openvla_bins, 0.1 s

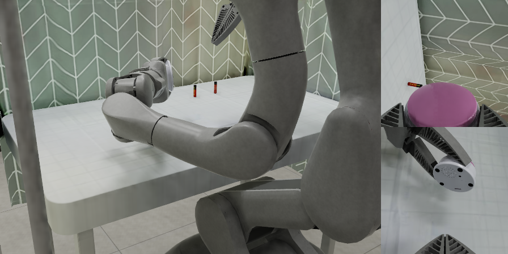R 73 -246 1165, -49 85 20, -54 -47 70, 0. L -72 -140 1147, 16 -22 96, -11 -97 -20, 81. Camera 427, 1 -93 -36

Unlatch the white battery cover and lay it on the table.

128 128 128 128 128 128 0 135 122 128 129 137 95 85
